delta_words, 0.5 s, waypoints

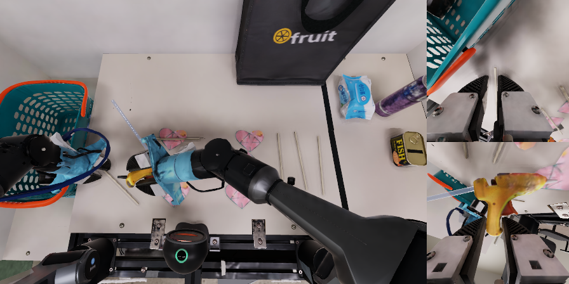R -188 472 51, -83 56 -4, 36 47 -81, 32. L -337 573 77, -1 100 -1, 67 1 74, 17. Camera 585, -1 96 28, 100 1 0

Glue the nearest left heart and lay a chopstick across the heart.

R right 3 down 4 near 2 tipaway 0 close 32 L right 3 down 3 away 4 ccw 1 tipright 1 close 17
